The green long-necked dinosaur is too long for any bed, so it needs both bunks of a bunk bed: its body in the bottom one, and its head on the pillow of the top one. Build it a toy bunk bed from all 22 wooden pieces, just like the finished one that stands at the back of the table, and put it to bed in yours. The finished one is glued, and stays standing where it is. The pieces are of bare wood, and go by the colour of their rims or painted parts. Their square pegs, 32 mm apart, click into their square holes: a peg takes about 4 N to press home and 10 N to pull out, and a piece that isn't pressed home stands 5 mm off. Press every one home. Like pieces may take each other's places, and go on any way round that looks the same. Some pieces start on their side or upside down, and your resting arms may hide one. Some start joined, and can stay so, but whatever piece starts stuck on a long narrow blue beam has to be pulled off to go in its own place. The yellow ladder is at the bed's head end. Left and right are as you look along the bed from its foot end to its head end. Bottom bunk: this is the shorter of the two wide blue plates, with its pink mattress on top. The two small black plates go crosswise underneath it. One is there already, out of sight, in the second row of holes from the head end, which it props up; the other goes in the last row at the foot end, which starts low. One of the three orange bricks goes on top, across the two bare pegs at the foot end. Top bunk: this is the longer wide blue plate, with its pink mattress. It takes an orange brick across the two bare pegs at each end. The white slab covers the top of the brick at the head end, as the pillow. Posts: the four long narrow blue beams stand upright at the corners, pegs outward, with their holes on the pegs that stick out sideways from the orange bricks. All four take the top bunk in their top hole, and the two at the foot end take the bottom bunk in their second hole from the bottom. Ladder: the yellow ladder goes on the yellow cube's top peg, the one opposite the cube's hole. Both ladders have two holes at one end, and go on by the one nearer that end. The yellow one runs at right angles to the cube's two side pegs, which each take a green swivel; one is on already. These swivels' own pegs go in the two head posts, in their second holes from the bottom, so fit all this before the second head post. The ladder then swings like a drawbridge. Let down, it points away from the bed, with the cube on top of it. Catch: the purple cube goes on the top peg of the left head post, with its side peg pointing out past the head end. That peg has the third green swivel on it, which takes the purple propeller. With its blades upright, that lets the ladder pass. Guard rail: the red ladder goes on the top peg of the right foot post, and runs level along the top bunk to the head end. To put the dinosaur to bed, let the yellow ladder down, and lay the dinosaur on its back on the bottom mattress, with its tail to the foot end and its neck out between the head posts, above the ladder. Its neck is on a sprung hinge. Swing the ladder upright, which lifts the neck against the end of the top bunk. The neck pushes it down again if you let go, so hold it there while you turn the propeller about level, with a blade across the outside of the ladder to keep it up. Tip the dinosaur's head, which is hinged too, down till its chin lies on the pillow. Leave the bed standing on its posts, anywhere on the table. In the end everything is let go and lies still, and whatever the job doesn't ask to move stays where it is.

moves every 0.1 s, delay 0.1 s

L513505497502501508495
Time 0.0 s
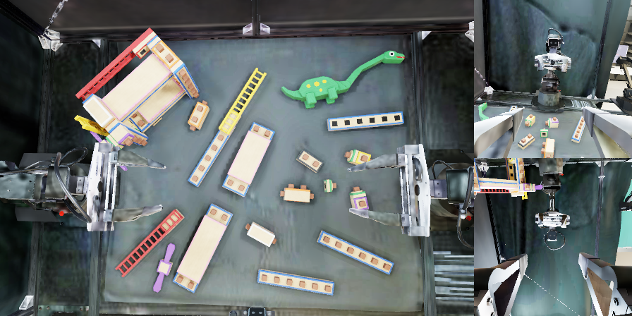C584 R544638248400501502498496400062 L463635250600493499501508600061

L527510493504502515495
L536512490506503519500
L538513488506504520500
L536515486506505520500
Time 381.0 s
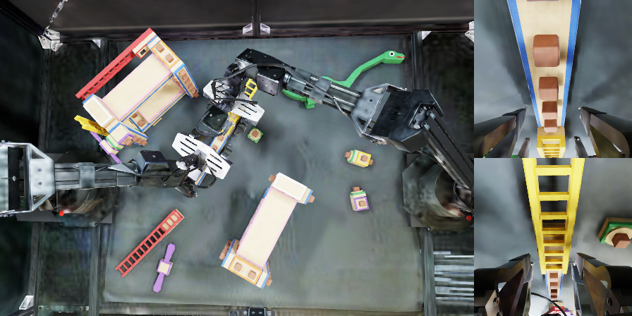C584 R485707290472586457584500446054 L479711284525587543584503446055

L504501501
L504501501
L504501500
L503500500
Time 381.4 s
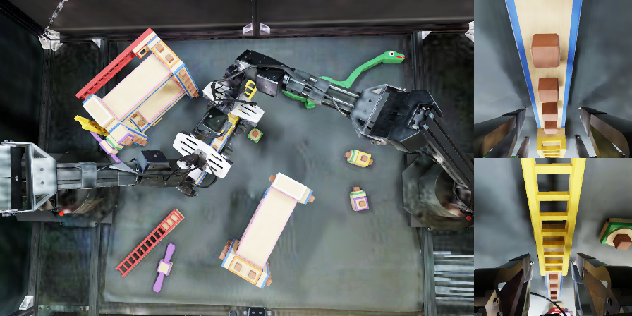C584 R485707290472586457584500446054 L479711284525587543584503446055

L503500500
R500499500501500500460 L502500500500500499460
R500499501501500500460 L501500500500500499460
R500499500501500500460 L500501500500500500460
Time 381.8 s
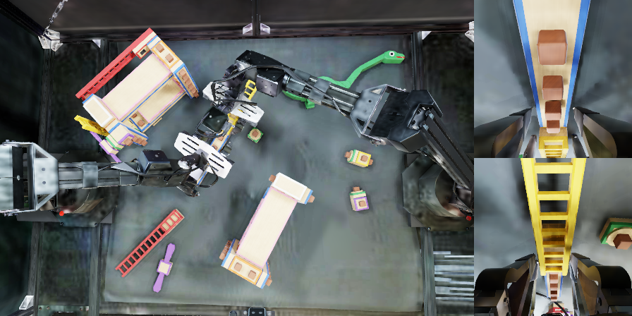C584 R485707290472586457584500446031 L480711284525587543584502447031

R500498500500500500470 L500500500500500500470
R500499500500500499470 L499500500500500500470
R500500501500500500470 L500500500500500500470
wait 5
R498495500 L494507499499499502490
R497492500499500502490 L490513498498498504490
R497492500 L490513498498499504490
R496488500497501502490 L490512498498499503490
R494483500495501502490 L491512498499499503490
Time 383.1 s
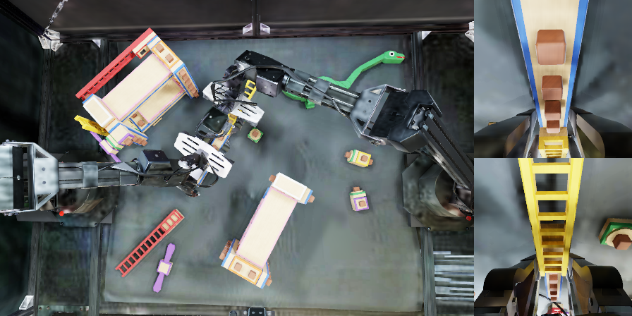C584 R485707290473586457584500446031 L480711284526587543585501447031

R495483500495501502490 L492511498499499503490
R493481501499501503490 L491512498499499504490
R492478500502501503490 L490512498499499504490
R491476500504501503490 L490512498499499504490
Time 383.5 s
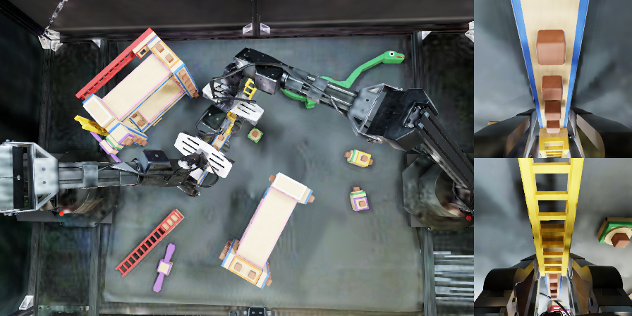C584 R485707290475586455584497446031 L480711284526587543585501447031

R491476500503501503490 L490512498499499504490
R491475500503501507490 L490512498499499504490
R492474500504501510490 L491512497499499504490
R493479499501501511490 L491511497499500504490
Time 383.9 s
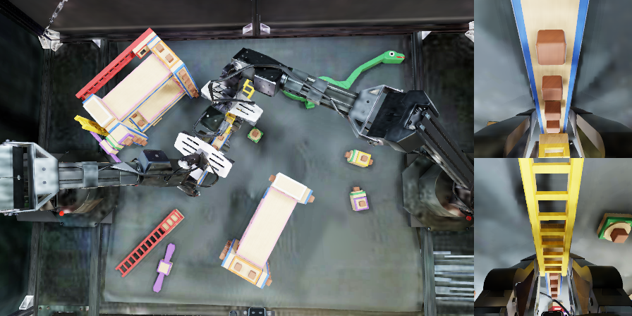C584 R484705290473587458584500446031 L480711284525587543585501447031

R493480499496500510490 L491511498499500504490
R498488499494500502490 L491511498499500504490
R501491503494501497490 L491511497499500504490
R501494505499501497490 L491511497499500504490
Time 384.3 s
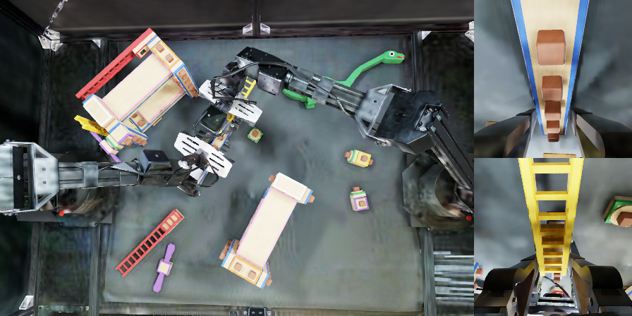C584 R482699288468583455585503447031 L480711284525587543585501447031

R502497505503501499490 L491511498499499504490
R502499504503501500490 L491511498499499504490
R501497503 L491512497498500504490
R501494501 L491512497498500503490
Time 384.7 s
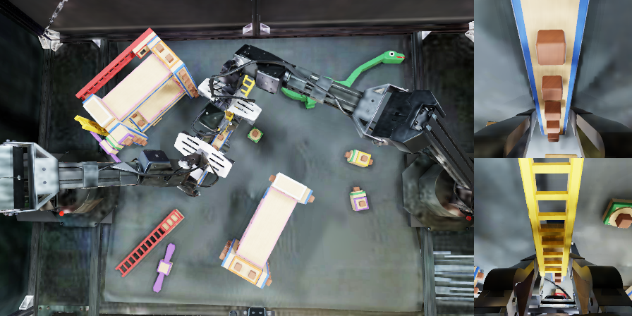C584 R482700289469585456584503446031 L480711284525587543585501447031

R501494501 L491512497499500503490
R500493501 L491511498499500503490
R501495501 L491511497499500504490
R501496501 L492511497499500503490
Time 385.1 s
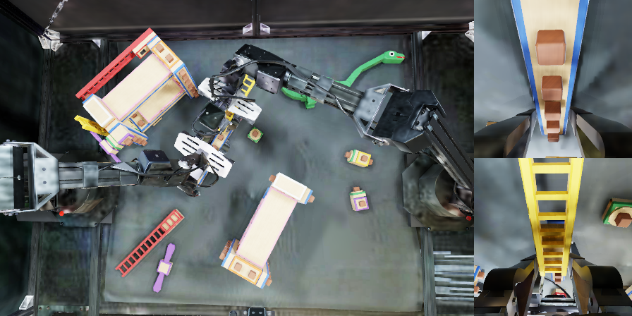C584 R482699289469585457584504446031 L480711284525587543585501447031

R501498501 L492511498499500503490
L491511498499500504490
L491511498498500504490
L491511498499500503490
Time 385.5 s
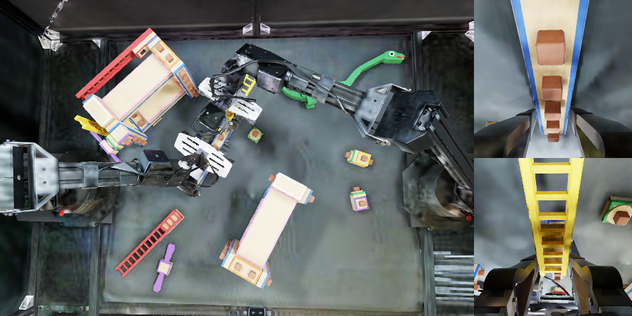C584 R482699289469585457584503446031 L480711284525587543585501447031

L491511497499499503490
L492511498499500503490
R503494506 L494508498
R506488511 L497504498499500502490
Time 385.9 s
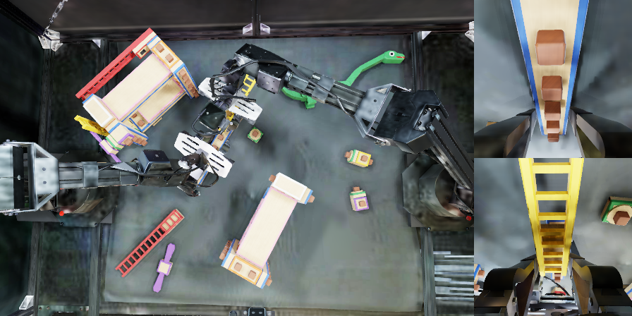C584 R483698289469585457584503446031 L480711284525587543585501447031

R511488521499503501490 L499502499500500501490
R514490528498506502490 L501499499500501500490
R519500533497510502490 L500499499500501500524
R521510533496512502490 L500500499500501500524
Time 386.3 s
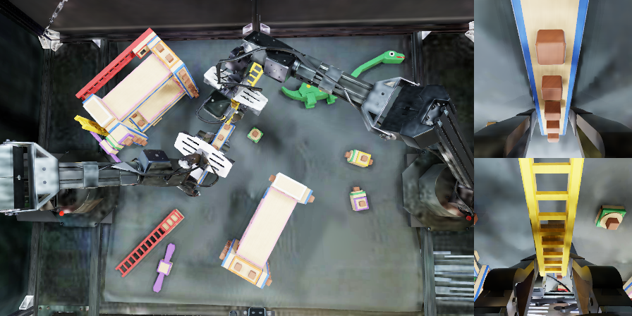C584 R487696297466584457581502441031 L480711284525587543585501447033

R517512526496510501490 L500500500500501500521
R517516523496510501490 L498492496
R517521521496510502490 L497484493501500500500
R512516515498507502490 L497485494
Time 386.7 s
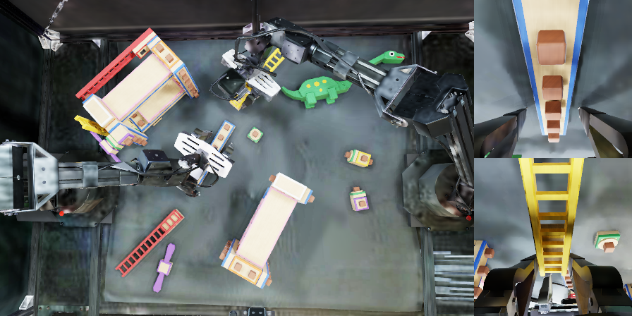C584 R493701306459581458572500431031 L479709284525587543586501448054

R507516510499504501490 L497481490
R503516503 L495477486
R500518498 L491468482499500499500
R501522498 L487465480498498499500
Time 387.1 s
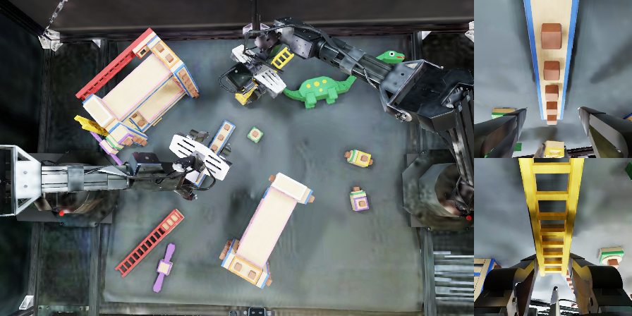C584 R495705310456581460569502428031 L478703282525586544586501449054

R501520498 L489473484498498500500
R502518497 L485474484496495500500
R501513497 L482472483493492500500
R501512497 L482468481492491499500
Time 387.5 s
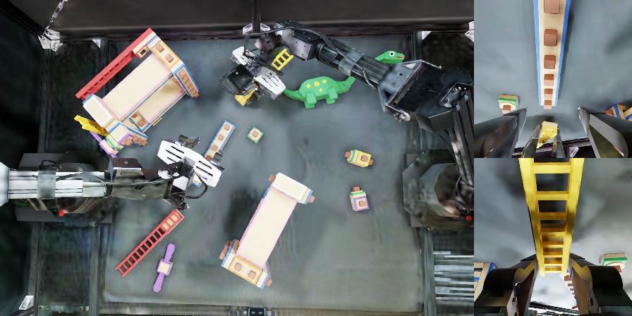C584 R495707310456581461569503428031 L472692276522588542590499456054

R501512497 L481468478491491499500
R501512497 L480469476490492499500
R501509498 L479470475489492500500
R500504498 L478471475489493499500
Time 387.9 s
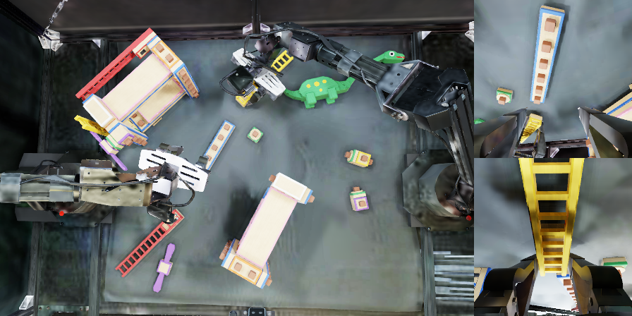C584 R495709309457581460569501428031 L464682270518592534595493468054

R500502499 L478471475489493499500
L478470475488494498500
L478469476488494497500
L477469478488493496500
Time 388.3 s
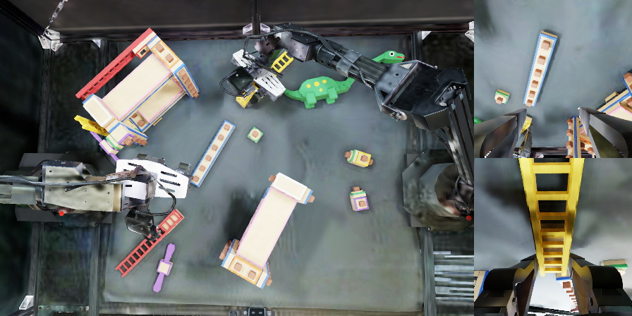C584 R496710309457581459569501428031 L456672263517596523597488478054

L477470479488494496500
L476470481488494495500
L476471483488494495500
L478474484489494495500
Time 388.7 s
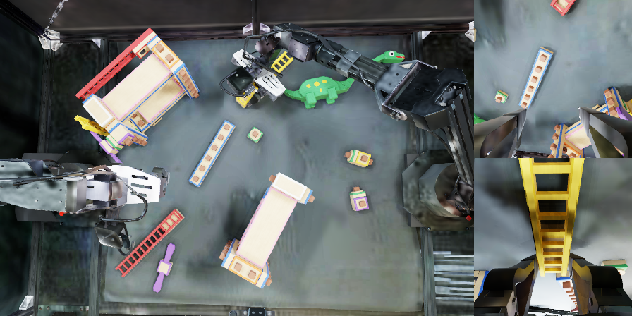C584 R496710309457581459569501428031 L447662257522597512597479488054

L487483489493496497500
L489486492495497497500
L489488493495497497500
L490487493495497497500
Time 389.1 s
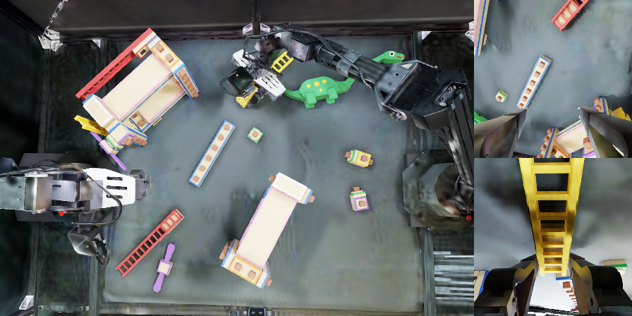C584 R496710309457581459569501428031 L442657254526596506596474495054

L491489494495498497500
L493491494496498498500
L495493495496498498500
L496494496497498499500
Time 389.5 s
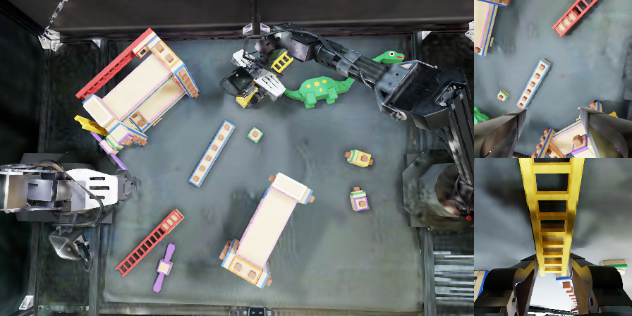C584 R496710309457581459569500428031 L438653252530595503596470499054

L496494496497499499500
L496493496497499499500
L497494496497499499500
L499496497
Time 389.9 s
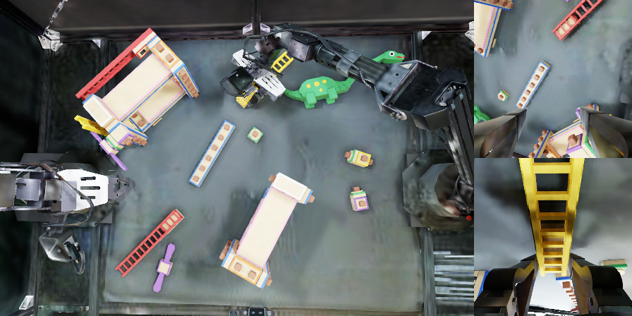C584 R496710309457581459569500428031 L436652252531595501595469501054

L501498498
L502499498
L502499498
L503499498
L503499498
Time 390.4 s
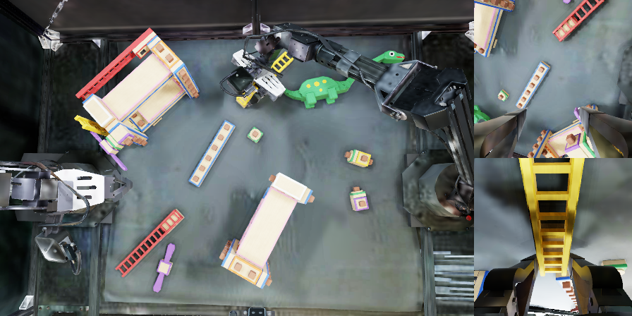C584 R496710309457581459569500428031 L436651251532595500595468501054

L502500498
L502501499
hold
hold
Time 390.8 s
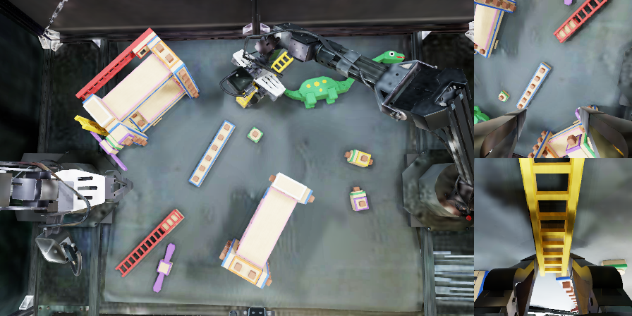C584 R496710309457581459569500428031 L436651251531595500595469502054

hold
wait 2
R500500500500501500524
R500500499500500500524
R500500501500500500520
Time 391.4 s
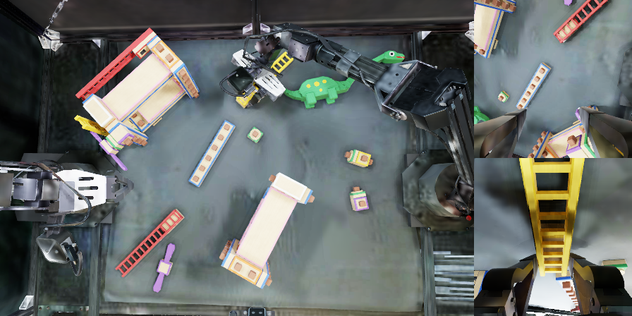C584 R495710309457581459569501428041 L436651251531595500595469502054

hold
R501499502
R501500502
R501499502
R501491504
R502482506
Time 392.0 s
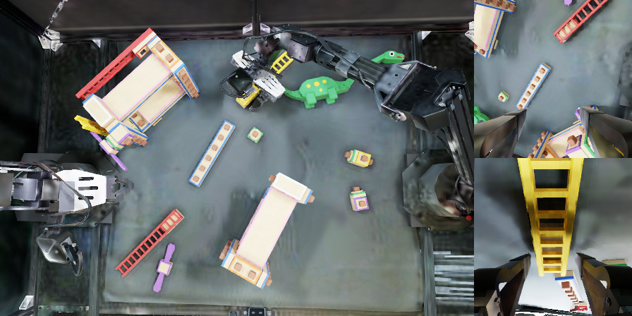C584 R495710309457580459570500428053 L436651251531595500595469502054

R502475508
R503469510
R504458512
R505450513501501502500
